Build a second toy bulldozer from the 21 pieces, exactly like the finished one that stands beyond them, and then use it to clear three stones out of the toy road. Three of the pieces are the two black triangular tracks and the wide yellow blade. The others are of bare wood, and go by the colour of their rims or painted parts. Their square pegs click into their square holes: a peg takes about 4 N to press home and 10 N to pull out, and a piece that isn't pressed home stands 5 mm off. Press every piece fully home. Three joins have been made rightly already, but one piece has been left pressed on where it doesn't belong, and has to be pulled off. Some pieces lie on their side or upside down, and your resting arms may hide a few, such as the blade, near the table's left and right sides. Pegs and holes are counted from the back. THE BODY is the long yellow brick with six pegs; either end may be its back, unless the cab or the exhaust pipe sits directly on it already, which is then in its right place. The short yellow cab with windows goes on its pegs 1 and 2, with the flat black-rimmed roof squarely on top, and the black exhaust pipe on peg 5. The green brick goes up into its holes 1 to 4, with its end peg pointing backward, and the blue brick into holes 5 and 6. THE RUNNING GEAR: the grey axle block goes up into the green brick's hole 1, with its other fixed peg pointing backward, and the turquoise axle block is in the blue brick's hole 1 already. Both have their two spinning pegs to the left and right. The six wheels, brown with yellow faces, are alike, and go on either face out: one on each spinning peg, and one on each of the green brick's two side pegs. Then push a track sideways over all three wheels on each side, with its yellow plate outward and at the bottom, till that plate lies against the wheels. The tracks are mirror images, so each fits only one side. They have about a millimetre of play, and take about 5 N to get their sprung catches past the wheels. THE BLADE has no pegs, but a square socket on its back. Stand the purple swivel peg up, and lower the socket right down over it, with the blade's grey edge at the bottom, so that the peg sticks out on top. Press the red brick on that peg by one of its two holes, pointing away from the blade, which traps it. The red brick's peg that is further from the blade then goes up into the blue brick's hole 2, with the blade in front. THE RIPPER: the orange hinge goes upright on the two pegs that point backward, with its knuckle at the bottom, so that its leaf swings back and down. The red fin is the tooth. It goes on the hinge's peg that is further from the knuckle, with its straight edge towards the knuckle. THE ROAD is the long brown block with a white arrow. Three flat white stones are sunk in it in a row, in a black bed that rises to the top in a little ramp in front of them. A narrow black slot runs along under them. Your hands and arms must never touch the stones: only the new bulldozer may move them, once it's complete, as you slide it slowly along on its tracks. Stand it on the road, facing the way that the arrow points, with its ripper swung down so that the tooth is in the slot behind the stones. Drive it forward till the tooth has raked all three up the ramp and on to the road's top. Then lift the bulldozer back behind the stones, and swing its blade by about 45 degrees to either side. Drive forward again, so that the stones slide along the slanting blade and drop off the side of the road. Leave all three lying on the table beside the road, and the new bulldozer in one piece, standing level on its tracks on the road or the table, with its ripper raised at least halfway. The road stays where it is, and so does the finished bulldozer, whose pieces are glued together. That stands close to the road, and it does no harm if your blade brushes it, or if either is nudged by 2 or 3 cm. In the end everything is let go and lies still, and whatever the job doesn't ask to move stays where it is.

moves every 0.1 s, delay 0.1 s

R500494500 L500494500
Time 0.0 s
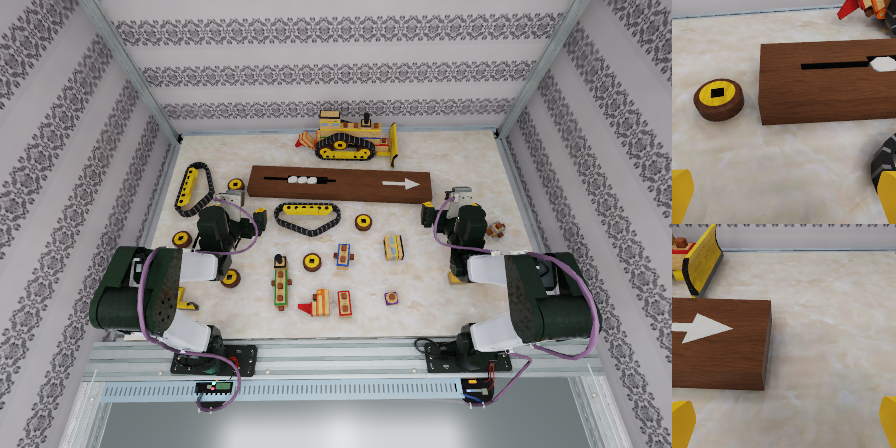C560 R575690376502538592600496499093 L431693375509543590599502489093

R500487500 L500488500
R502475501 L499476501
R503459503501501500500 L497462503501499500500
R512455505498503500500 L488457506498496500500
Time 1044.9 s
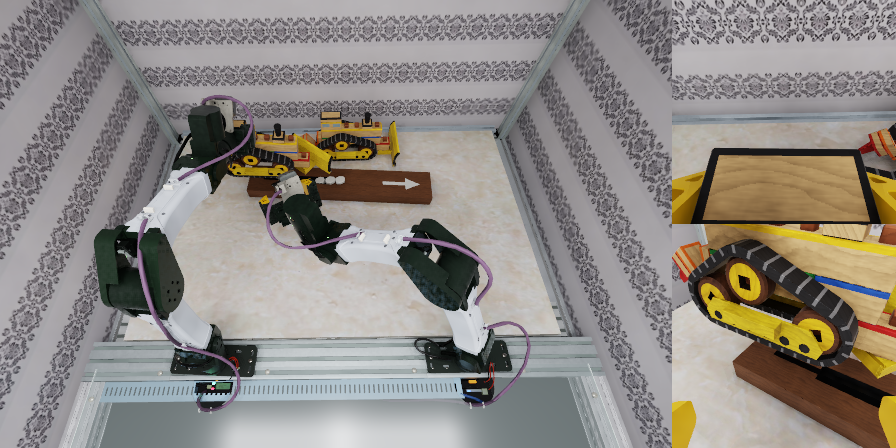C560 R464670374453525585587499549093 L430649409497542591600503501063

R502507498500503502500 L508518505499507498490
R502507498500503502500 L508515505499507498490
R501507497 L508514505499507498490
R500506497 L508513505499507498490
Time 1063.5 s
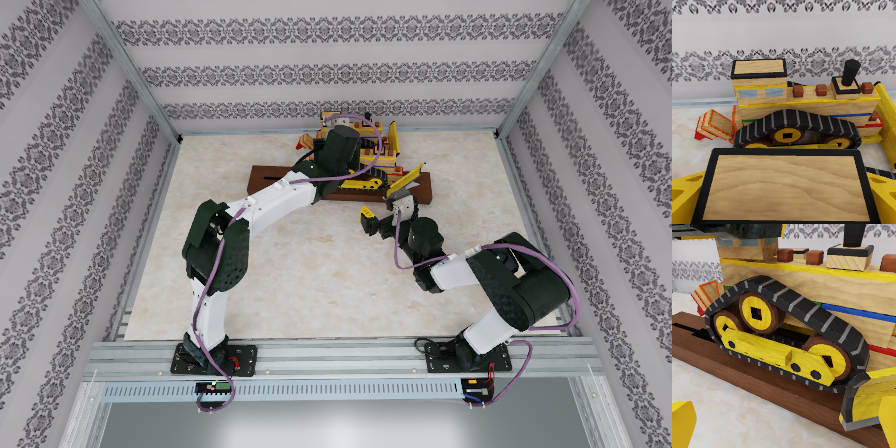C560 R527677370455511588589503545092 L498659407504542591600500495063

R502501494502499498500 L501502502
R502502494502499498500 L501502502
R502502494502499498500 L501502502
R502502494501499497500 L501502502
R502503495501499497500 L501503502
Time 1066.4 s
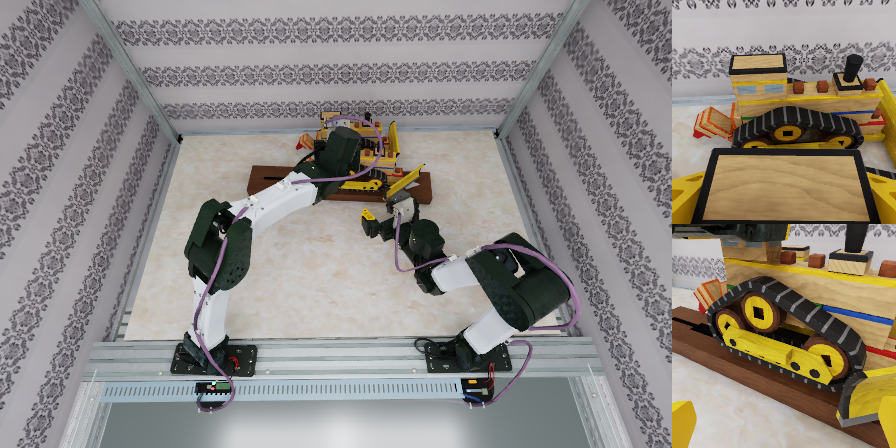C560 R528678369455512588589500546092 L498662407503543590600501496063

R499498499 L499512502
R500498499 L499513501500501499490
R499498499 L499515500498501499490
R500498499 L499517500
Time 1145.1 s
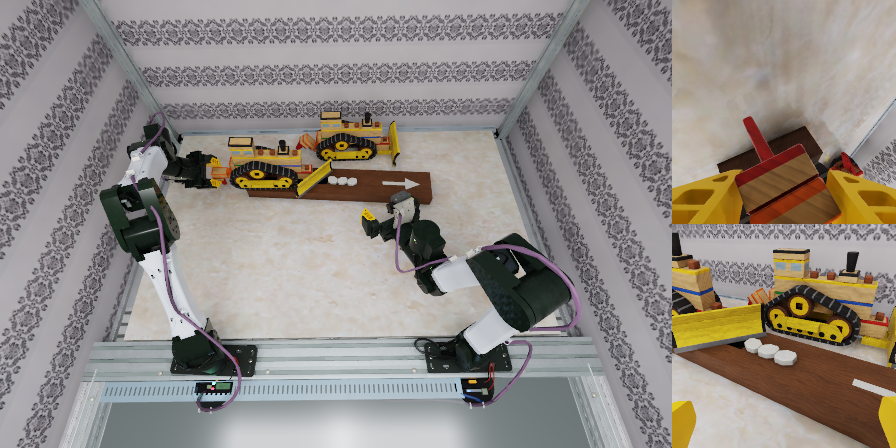C560 R528678369454511588589500546093 L407694404546578542500453588041

L493484512504488517500
L494484513505487518500
L494481514506487518500
L495479515507487518500
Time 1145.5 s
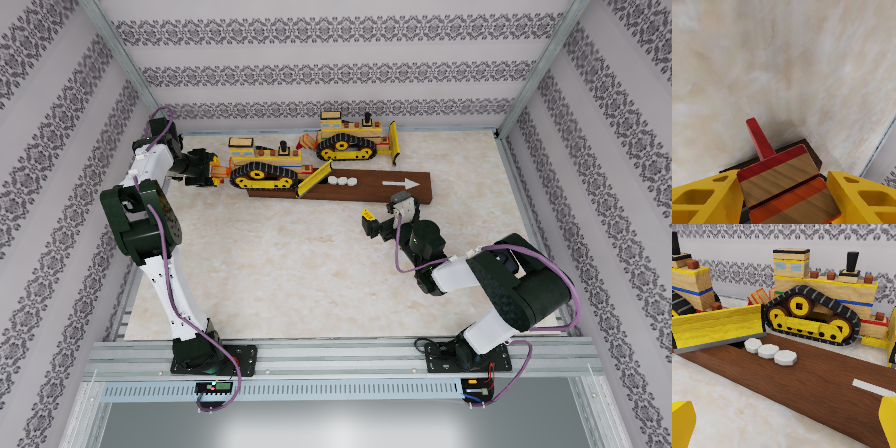C560 R528678369454511588589500546093 L406693403529586543500455589041

L496478516508487518500
L496478516508487518500
L497479516508487518500
L497478516509487519500
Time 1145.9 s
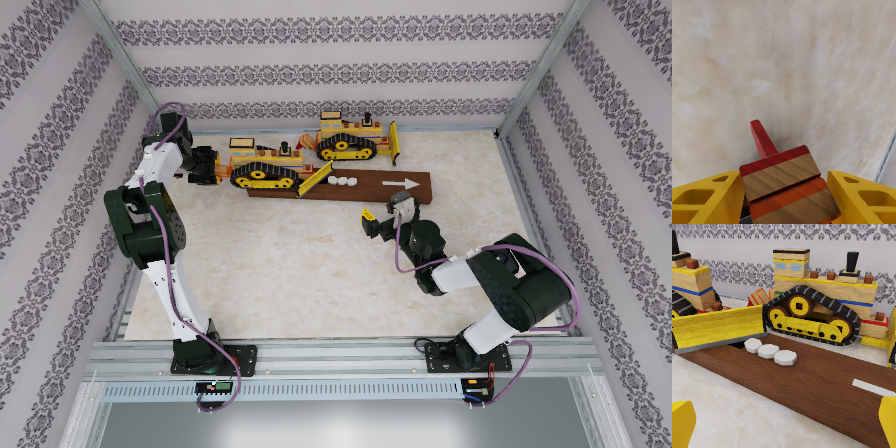C560 R528678369454511588589500546093 L407690404510589544500456590041

L498478515509487519500
L498477515509486519500
L498476516510486519500
L496478515510489514500
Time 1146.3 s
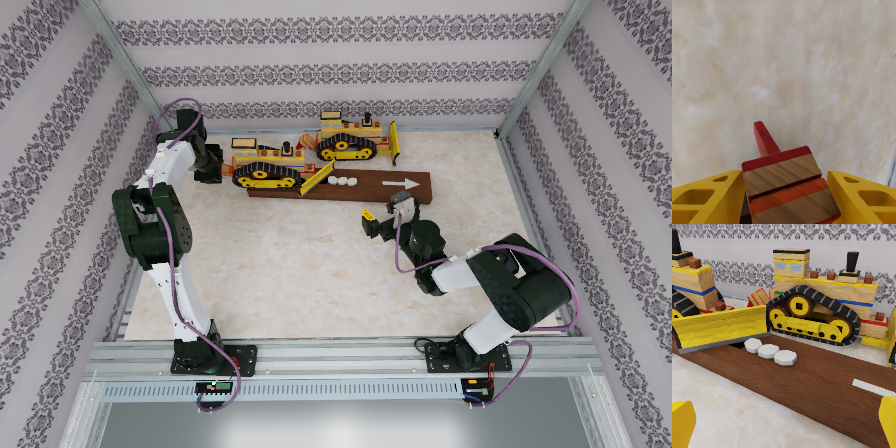C560 R528678369454511588589500546093 L408689404492590542500457590041

L495479515510492510500
L493480515511494506500
L493481515511495505500
L493481515510495505500
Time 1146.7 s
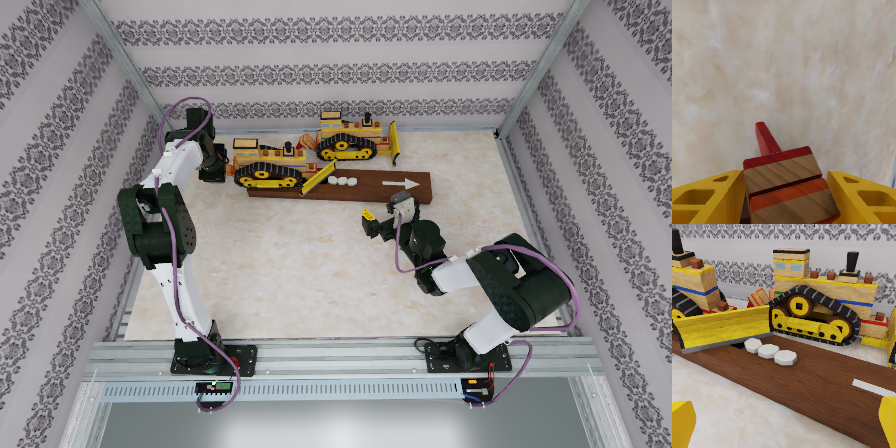C560 R528678369454511588589500546093 L409688403487590542499457591041

L493480515510495505500
L493480516511495505500
L493480516511495505500
L493480516510496505500
L493480516510496505500
L493480516510496505500
L493480516510496505500
L493480516510496505500
L493481515510496505500
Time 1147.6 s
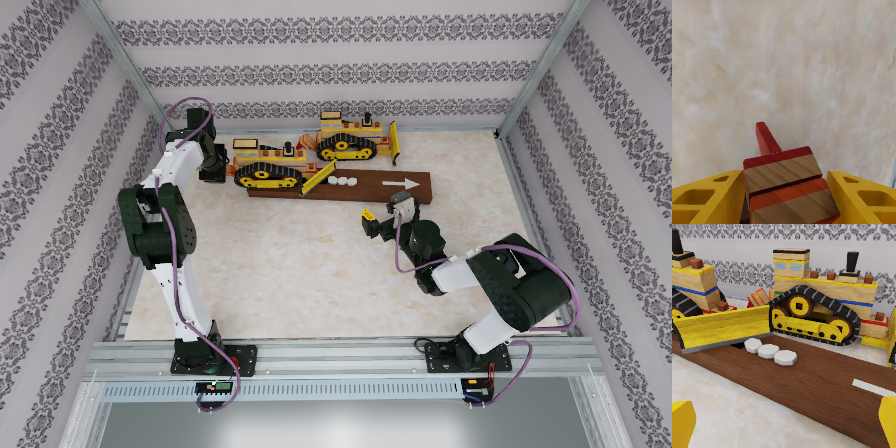C560 R528678369454511588589500546093 L409688404486590542499457590041

L494481515510497504500
L494483513509497503500
L494486511508497502500
L494488510507497501500
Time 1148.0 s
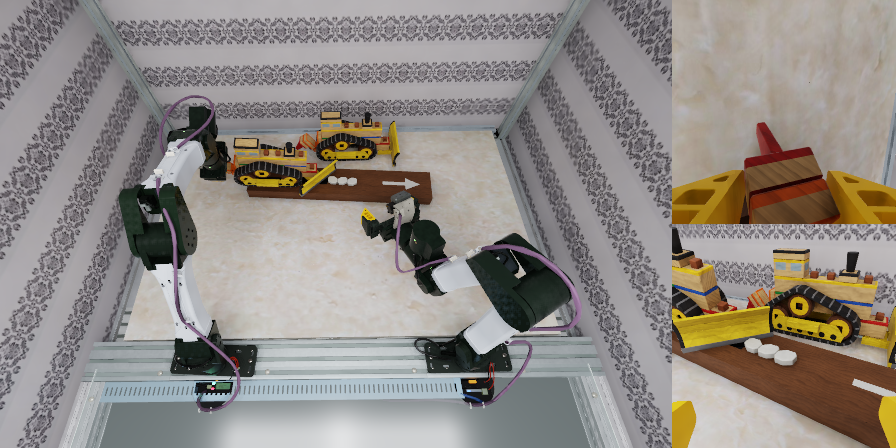C560 R528678369454511588589500546093 L409687405483588545499454589041

L494489509506498501500
L494489509506498501500
L495491507505499502500
L495491507505499502500
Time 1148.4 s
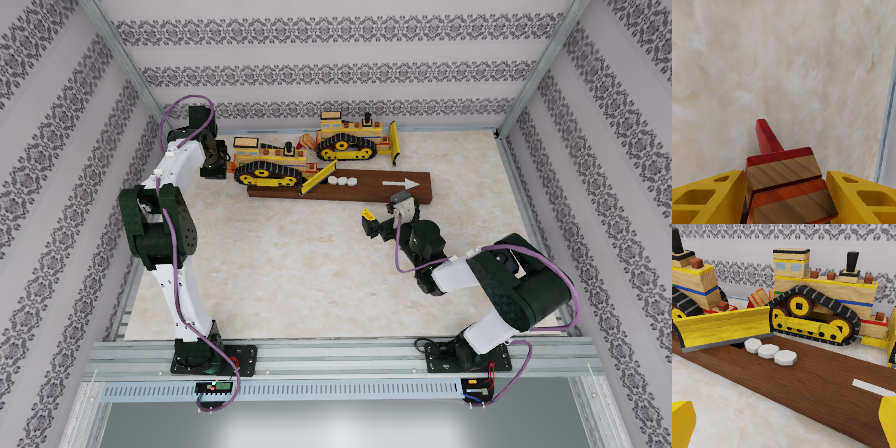C560 R528678369454511588589500546093 L409686406483587546498453588040

L495491507504499502500
L495491506504499502500
L495492506504500502500
L494495506504499502500
L494498505503500503500
L494502505503500504500
L493505504502500504500
L492509503501500505500
L492511502500499505500
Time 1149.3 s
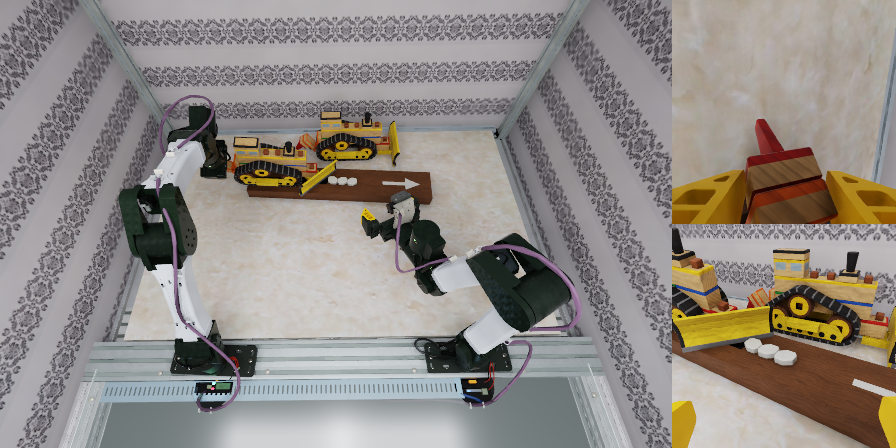C560 R528678369454511588589500546093 L409686406483587547498452588040

L492511502500500505500
L491513501500500505500
L491515501499500505500
L492514500499500505500
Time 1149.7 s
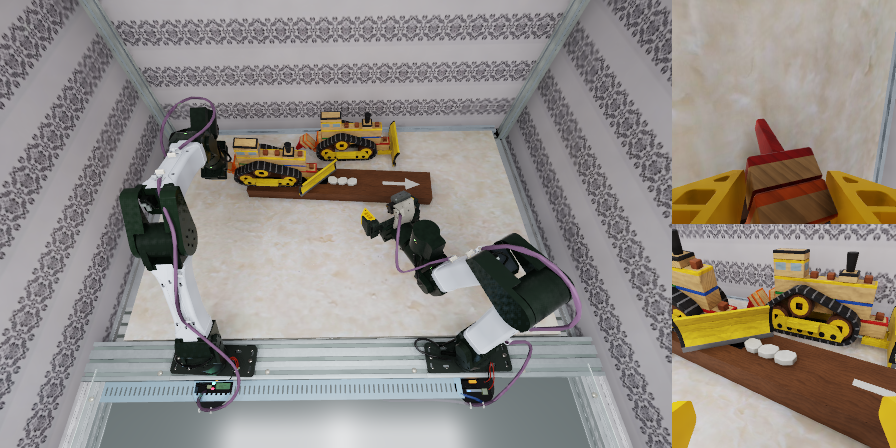C560 R528678369454511588589500546093 L409687406482586547498452587040

L492515500498500505500
L491518499498500505500
L491517499498500505500
L492516499498500505500
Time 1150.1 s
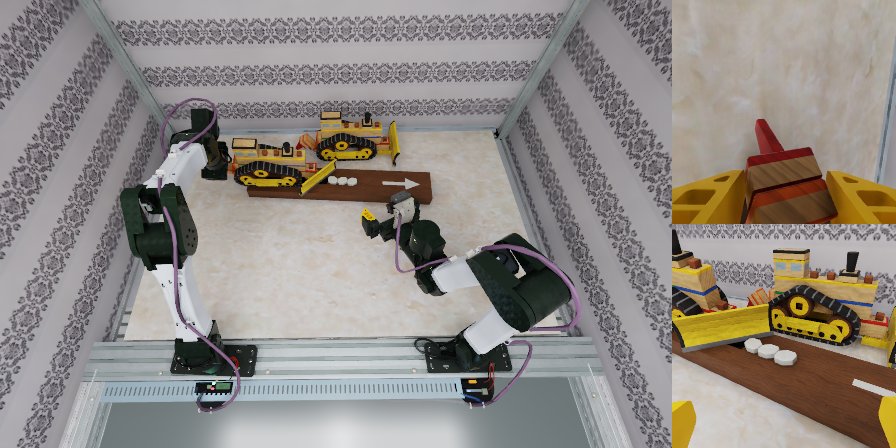C560 R528678369454511588589500546093 L409688406481586548498451587040

L493515499498500504500
L492514499498500504500
L492514499497500504500
L492514499497500504500
L493514499497500504500
L493514499497500504500
L492514499498500504500
L492514499497500504500
L492514499497500504500
L493514499497500504500
L493514499498500504500
L492514499497500504500
L492514499497500504500
L492514499497500504500
L493514499497500504500
L492514499497500504500
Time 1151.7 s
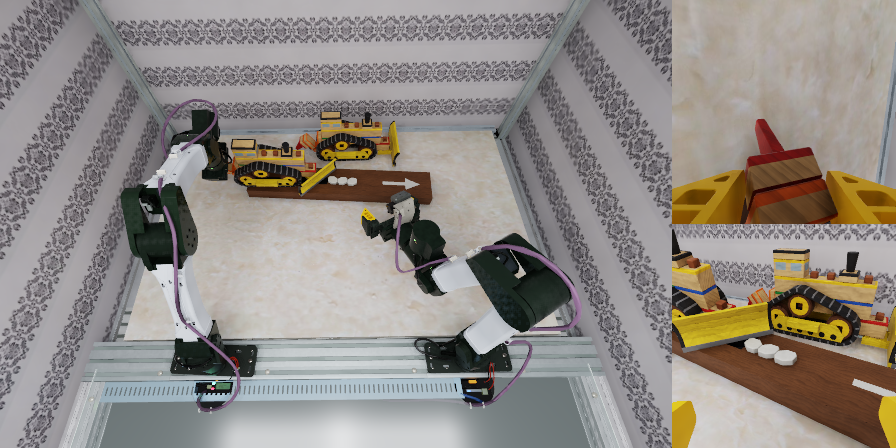C560 R528678369454511588589500546093 L409688406480586548498451587040

L493514499498501503500
L494514499498501503500
L495514499497501503500
L495513499497501503500
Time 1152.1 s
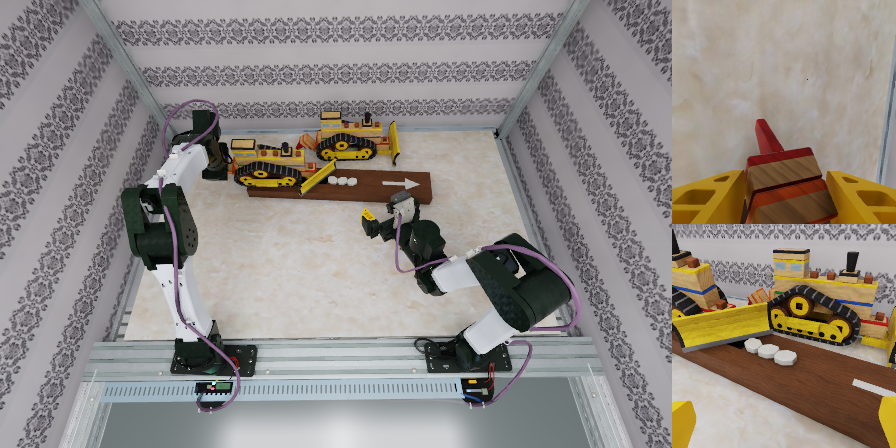C560 R528678369454511588589500546093 L409688407479585548499451587040

L495513499497501503500
L495513499497501503500
L495513499497501503500
L495513499497501503500
L495513499497501503500
L495513498497500502500
L495513498497500502500
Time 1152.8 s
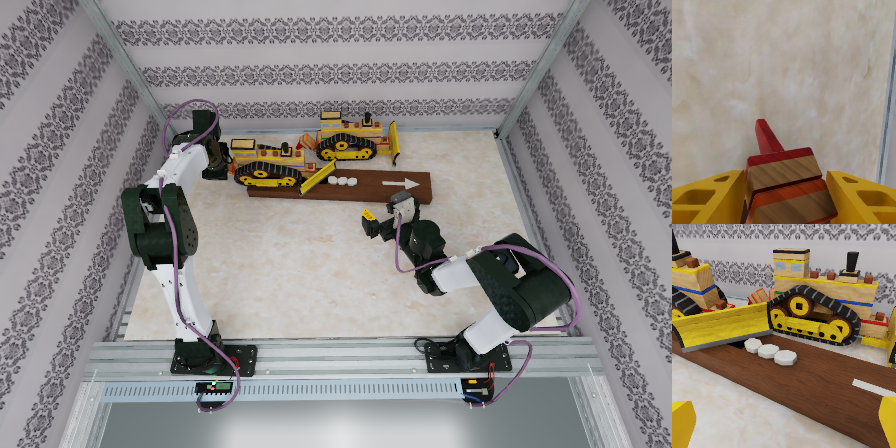C560 R528678369454511588589500546093 L409688407479585549500450587040

L496513497497500502500
L496513497497499501500
L495513497497499501500
L496513497497499501500
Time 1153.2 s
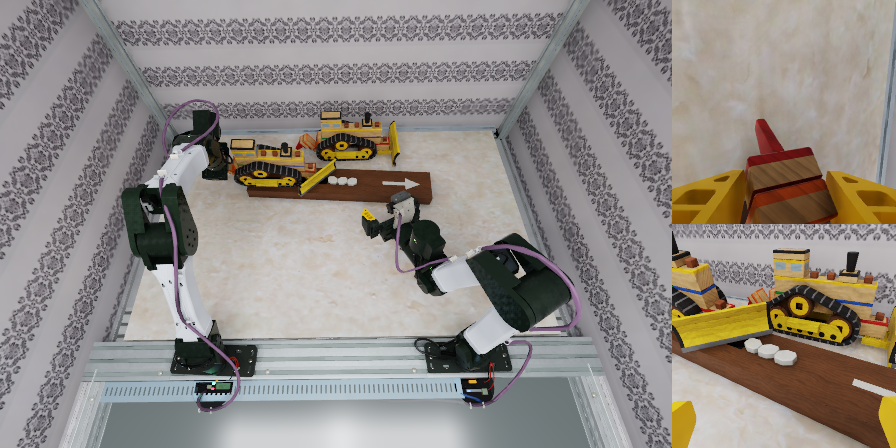C560 R528678369454511588589500546093 L408688407479585549501450587040

L496513497497499501500
L496513498495499501500
L497512499493499501500
L497512500491499501500
L498512500489499501500
L498510498489498500500
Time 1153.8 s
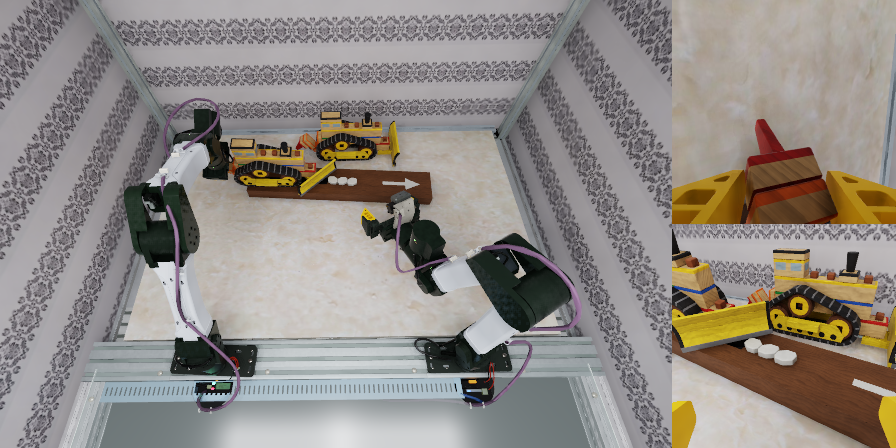C560 R528678369454511588589500546093 L408689409479586546501453588040

L498510496488498500500
L498510495489498500500
L498510494490497500500
L498509493492497499500
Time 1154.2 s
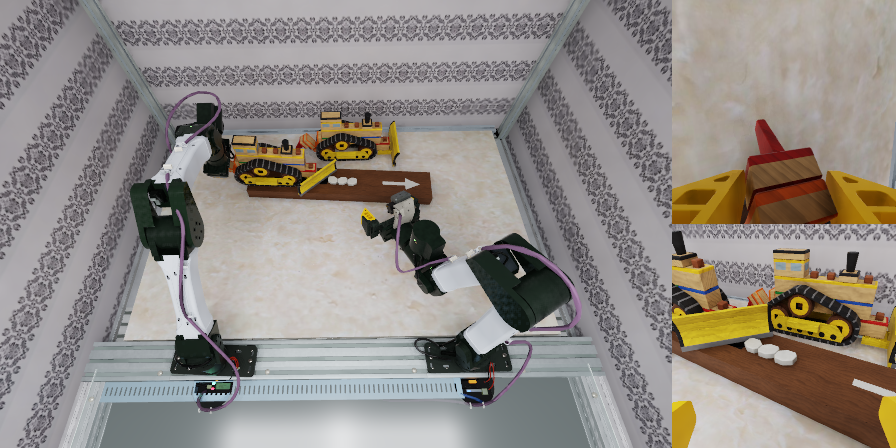C560 R528678369454511588589500546093 L409689410478589541502458591040

L498510493493497499500
L498510493494498499500
L498510493494498499500
L498511494495498499500
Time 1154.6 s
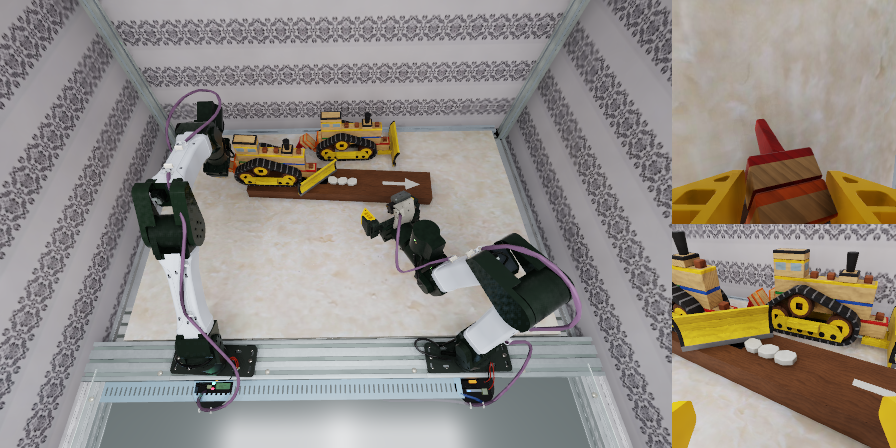C560 R528678369454511588589500546093 L409689409478589540502460592040

L498511494495498499500
L497511494495498499500
L498511494495498499500
L498511494495498499500
L498511494495497499500
L498511494495497499500
L497510494495498499500
L498511494495498499500
L498511494494498499500
L498511494495498499500
L497511494495498499500
L497511494495498499500
L498511494495497499500
L498511494495497499500
L497511494495498499500
L497511494495498499500
L498511494495498499500
L498511494495497499500
L497511494495497499500
L497511494495498499500
L498511494495498499500
L498511494495498499500
L498513493494498499500
L498515492493498499500
L498517491492498499500
L498518490492498499500
L499519489491498498500
L499519489491498498500
L499518489491498498500
L499517489492498498500
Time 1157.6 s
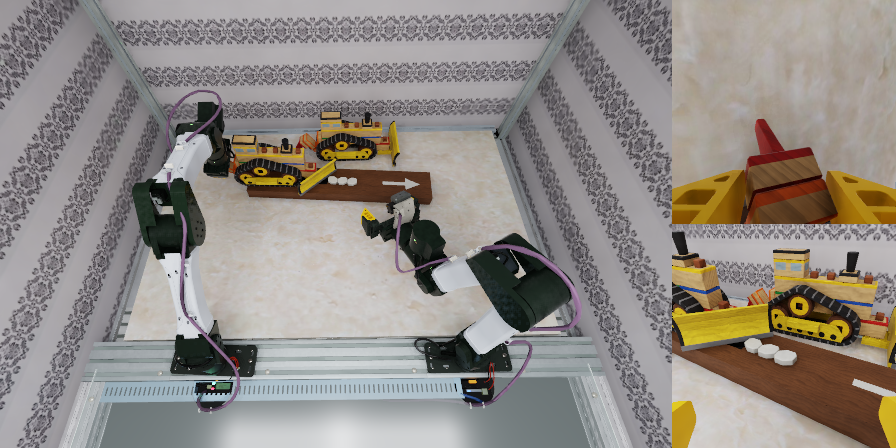C560 R528678369454511588589500546093 L408690409478589539502460592040

L499516489492498498500
L500516489492498498500
L500516489492498498500
L499516489492498498500
L499516489492498498500
L500516489492498498500
L500515489492498498500
L500516489492498498500
L499516489492498498500
L499516489492498498500
L500515489492498498500
L500516489492498498500
L500516489492498498500
L500516489492498498500
L500516489492498498500
L500515489492498498500
L500514490493498498500
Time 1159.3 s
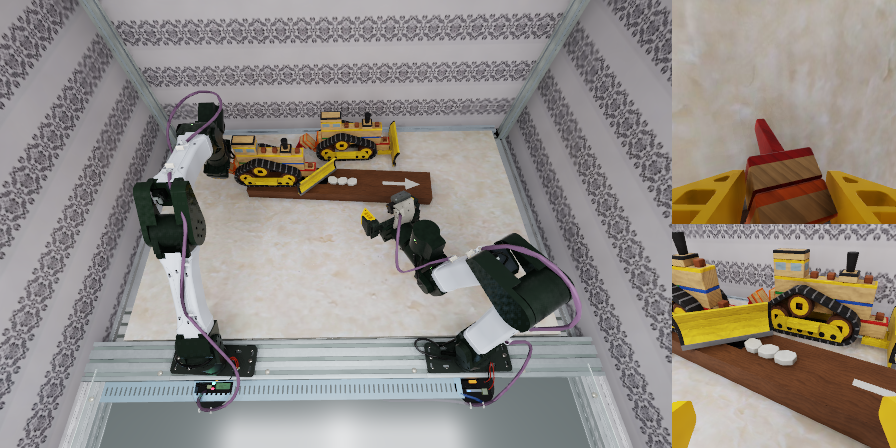C560 R528678369454511588589500546093 L408690409477590538501461592040

L500513490494499498500
L500512490494499498500
L500512490494499498500
L500512490494499498500
L500513490494499498500
L500512490494499498500
L500509493496499498523
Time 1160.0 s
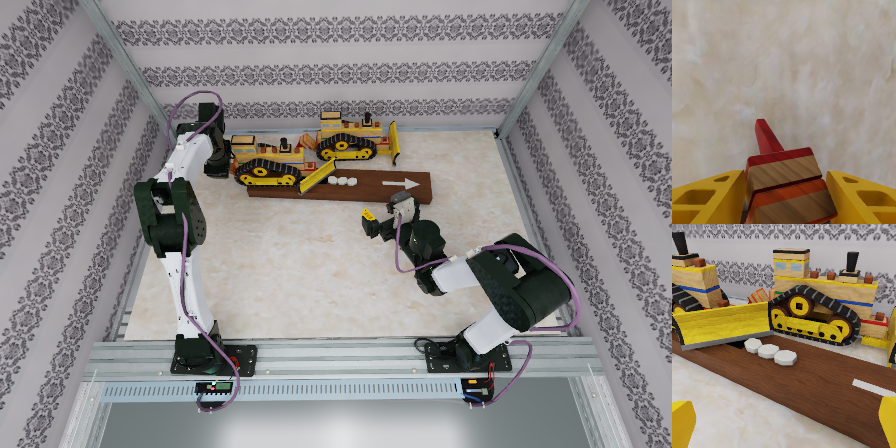C560 R528678369454511588589500546093 L408691409477590537501462592040

L500505495497499499523
L500506495497500499513
L500506495497500499500
L500506495497502495500
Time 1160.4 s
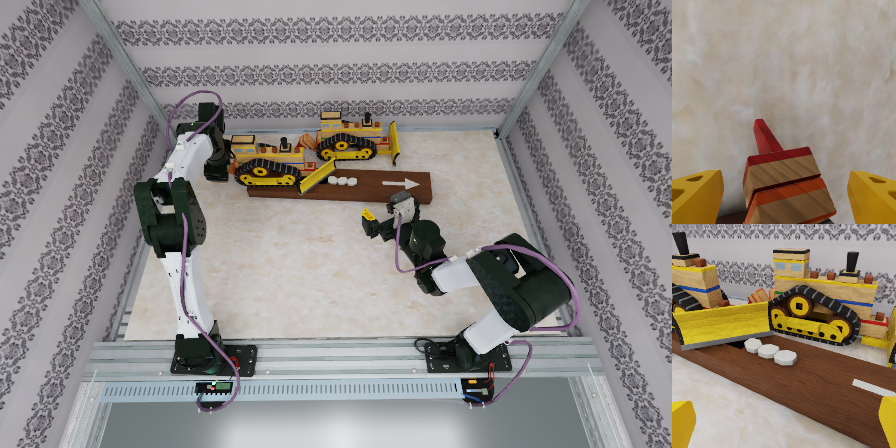C560 R528678369454511588589500546093 L408690409477590537501462592063

L501506495497503491500
L502506496497505485500
L504505496497508481500
L507506496496511477500
L511510493494513474500
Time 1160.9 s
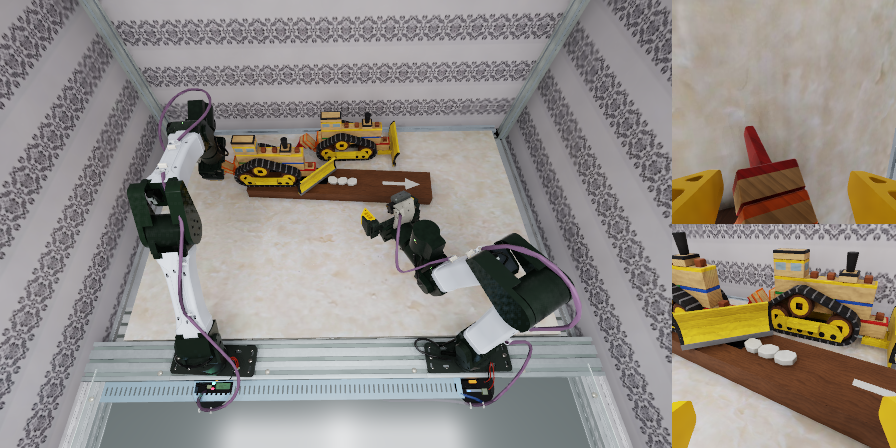C560 R528678369454511588589500546093 L405688411488590541497458591063

L515514491493515472500
L517517489492516471500
L518515489493516472500
L518513489494515473500
